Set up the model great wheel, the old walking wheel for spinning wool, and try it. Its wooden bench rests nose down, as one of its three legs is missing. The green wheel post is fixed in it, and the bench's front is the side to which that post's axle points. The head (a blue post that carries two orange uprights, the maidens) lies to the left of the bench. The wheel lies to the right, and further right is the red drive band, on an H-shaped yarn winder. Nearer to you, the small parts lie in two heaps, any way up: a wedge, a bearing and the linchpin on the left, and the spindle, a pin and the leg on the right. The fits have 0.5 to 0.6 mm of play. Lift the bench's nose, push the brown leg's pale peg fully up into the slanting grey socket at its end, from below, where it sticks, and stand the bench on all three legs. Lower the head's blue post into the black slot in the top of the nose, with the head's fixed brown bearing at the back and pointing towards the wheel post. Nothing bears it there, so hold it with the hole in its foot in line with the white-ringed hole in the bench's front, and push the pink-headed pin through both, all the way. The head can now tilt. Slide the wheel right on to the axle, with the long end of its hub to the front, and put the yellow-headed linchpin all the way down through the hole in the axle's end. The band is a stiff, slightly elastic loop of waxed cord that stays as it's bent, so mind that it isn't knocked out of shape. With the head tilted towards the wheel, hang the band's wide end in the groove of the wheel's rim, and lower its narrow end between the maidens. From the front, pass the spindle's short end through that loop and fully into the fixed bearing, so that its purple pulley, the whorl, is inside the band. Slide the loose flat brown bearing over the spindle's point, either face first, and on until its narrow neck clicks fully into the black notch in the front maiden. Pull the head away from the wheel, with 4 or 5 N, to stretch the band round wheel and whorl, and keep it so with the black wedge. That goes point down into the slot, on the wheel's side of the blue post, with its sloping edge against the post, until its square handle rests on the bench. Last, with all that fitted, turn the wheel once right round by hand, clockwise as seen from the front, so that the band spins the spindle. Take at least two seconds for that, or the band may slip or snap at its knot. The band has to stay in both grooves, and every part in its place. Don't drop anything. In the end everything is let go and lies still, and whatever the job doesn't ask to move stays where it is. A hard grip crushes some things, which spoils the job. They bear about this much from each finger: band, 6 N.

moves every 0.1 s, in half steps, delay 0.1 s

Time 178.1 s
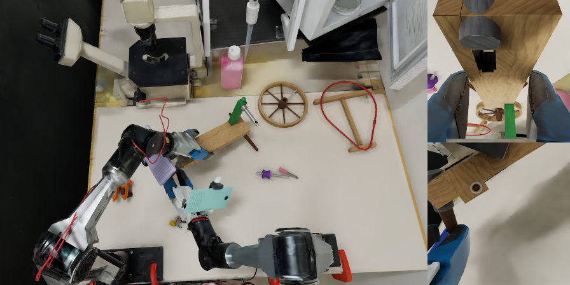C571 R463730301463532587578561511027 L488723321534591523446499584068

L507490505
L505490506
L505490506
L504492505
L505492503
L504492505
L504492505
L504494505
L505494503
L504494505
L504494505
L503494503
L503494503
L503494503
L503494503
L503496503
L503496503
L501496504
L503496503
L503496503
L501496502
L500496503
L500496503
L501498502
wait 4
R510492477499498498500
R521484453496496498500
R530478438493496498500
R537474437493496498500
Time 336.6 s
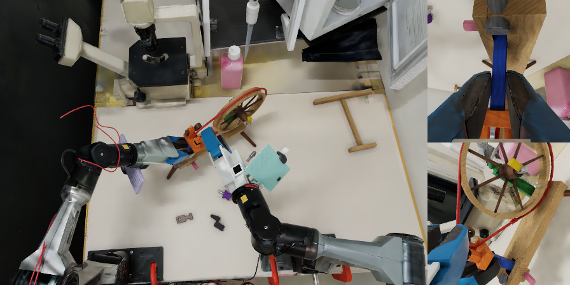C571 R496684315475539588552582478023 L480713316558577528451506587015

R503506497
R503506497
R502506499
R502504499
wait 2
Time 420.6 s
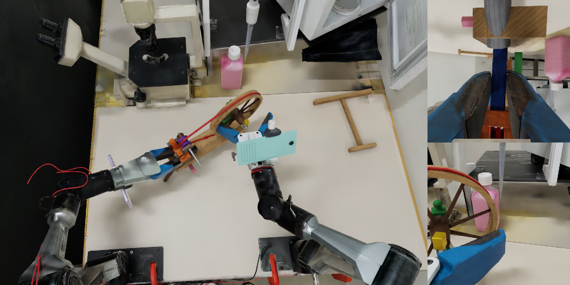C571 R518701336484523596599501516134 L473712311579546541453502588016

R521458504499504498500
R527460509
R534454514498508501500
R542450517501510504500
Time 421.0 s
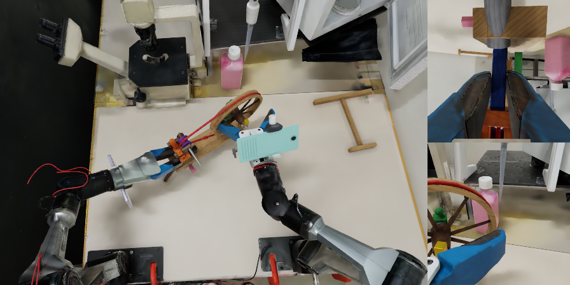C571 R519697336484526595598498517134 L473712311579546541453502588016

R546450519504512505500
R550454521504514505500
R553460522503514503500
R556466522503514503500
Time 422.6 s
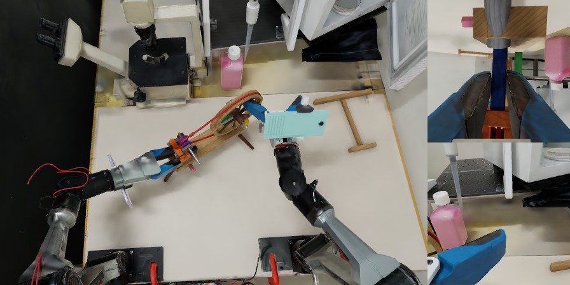C571 R539693348499524597600504500135 L473712311579546541453502588016

R543556506502512493500
R535558502501510494500
R530558499501510494500
R522560495501508494500
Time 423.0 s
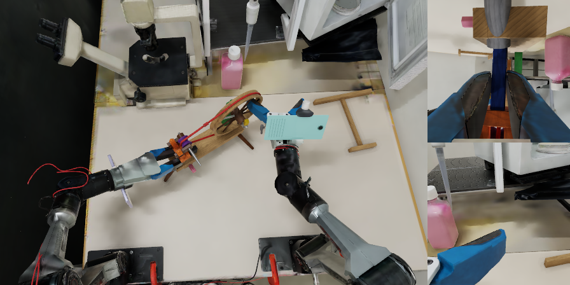C571 R543700350504522598600503496135 L473712311579546541453502588016

R514562492499504496500
R501562489
R492562486498498494500
R486564483497496493500
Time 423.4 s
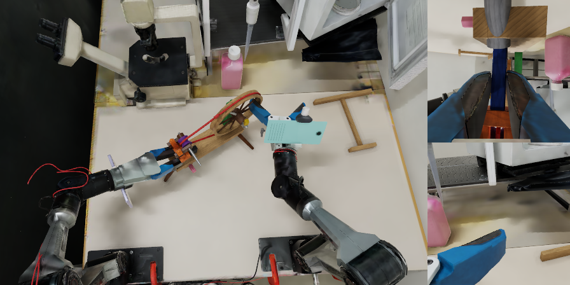C571 R545706351508520598600504491135 L473712311579546541453502588016

R478566479497494493500
R473562476495492494500
R469558474495490494500
R463552470495490494500
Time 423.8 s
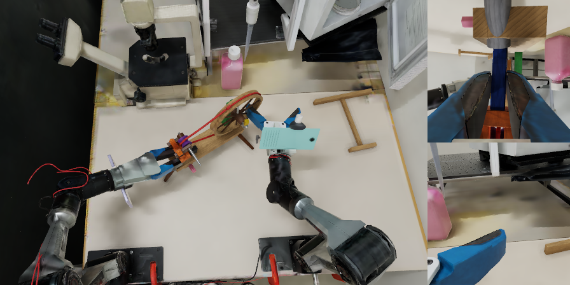C571 R543713349507518598600503492135 L473712311579546541453502588016

R459548468496488495500
R457542468495486494500
R454536468495486497500
R451526468496486495500
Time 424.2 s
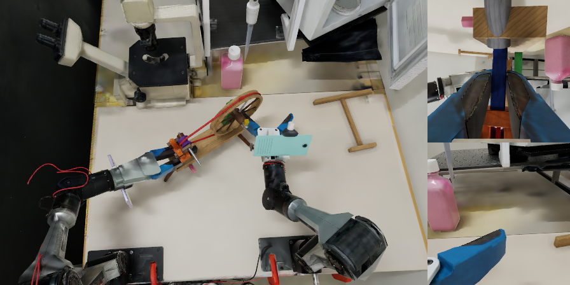C571 R537718346503518598600503497135 L473712311579546541453502588016

R452518469496486495500
R454512468496486495500
R457506468496488495500
R455498469496486495500
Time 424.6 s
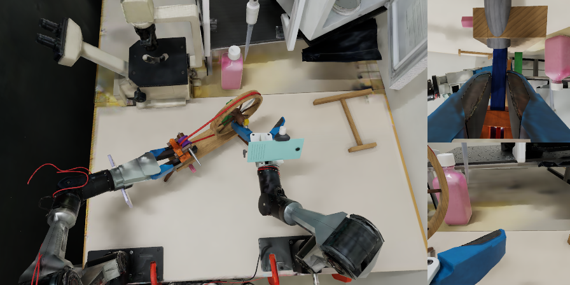C571 R531719342498519598600503501135 L473712311579546541453502588016

R451488470498484494500
R451480470497484497500
R450472473499484498500
R453464479499486498500
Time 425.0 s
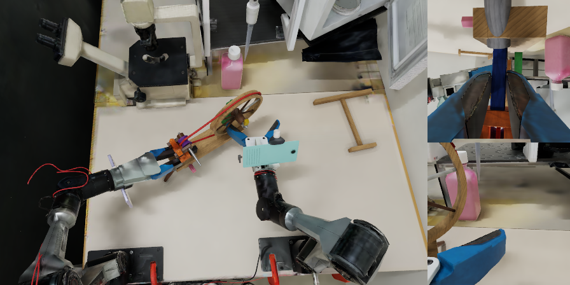C571 R526718339494521598600500507135 L473712311579546541453502588016

R455456482500486500500
R459450484500488500500
R465446485501490502500
R471442490500490503500
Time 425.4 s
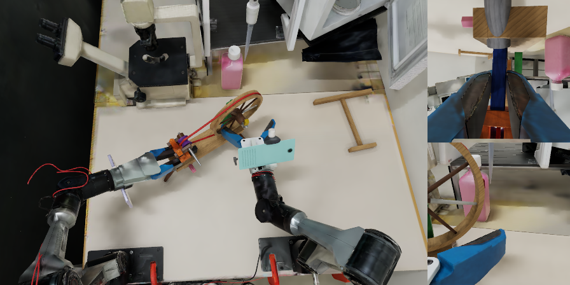C571 R522713336489522597599498512135 L473712311579546541453502588016

R478440492501492504500
R483438495501494504500
R492436499
R500436503501500504500
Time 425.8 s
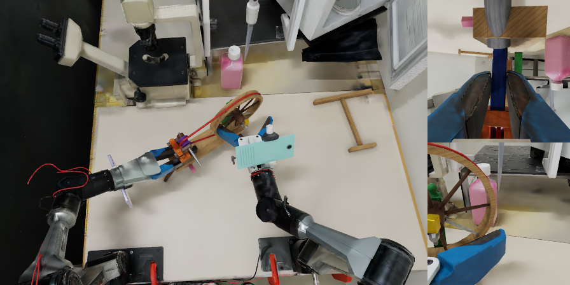C571 R519707335485524596599498516135 L473712311579546541453502588016

R507436505
R513436507501502504500
R522434511503504503500
R527438514503506503500
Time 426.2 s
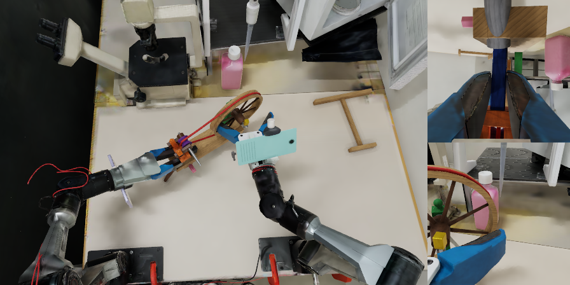C571 R518700336484526595599498517135 L473712311579546541453502588016

R531440516504508505500
R526452513504506505500
R519464508505506506500
R512474503504504505500
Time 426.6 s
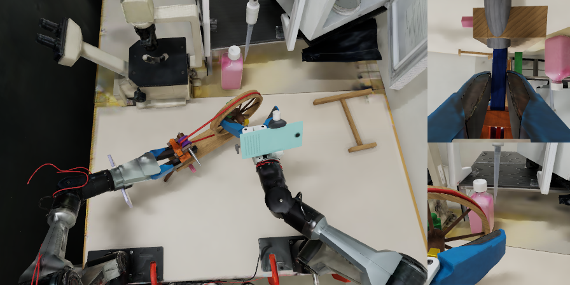C571 R521695337486526596599498515135 L473712311579546541453502588016

R510478502502502506500
R510478502504502505500
R510478502504504505500
R508482501504504505500
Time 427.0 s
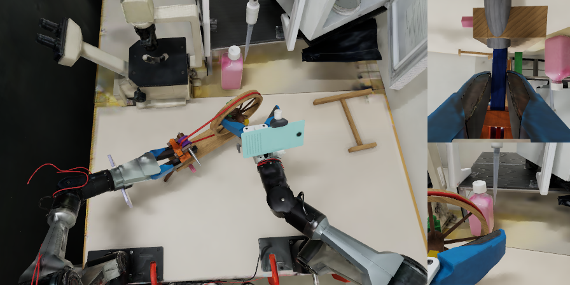C571 R522694338486526596599498515135 L473712311579546541453502588016

R507486502
R506492501
R504496502
hold
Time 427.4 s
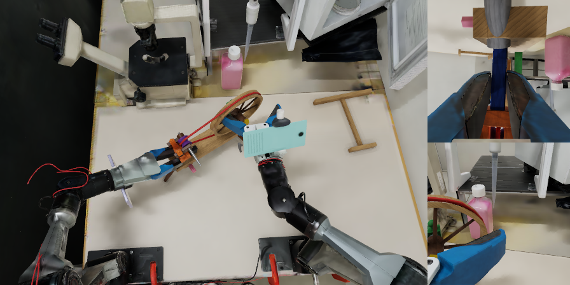C571 R522692338487524596599500514135 L473712311579546541453502588015

hold
hold
hold
hold
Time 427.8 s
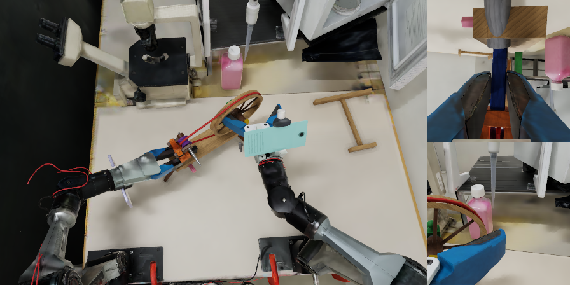C571 R522692338487524596599500513135 L473712311579546541453502588015

hold
hold
R508502488 L500500500500500500523
R518502478 L500500500500500500523
R527504463 L498502501500498500517
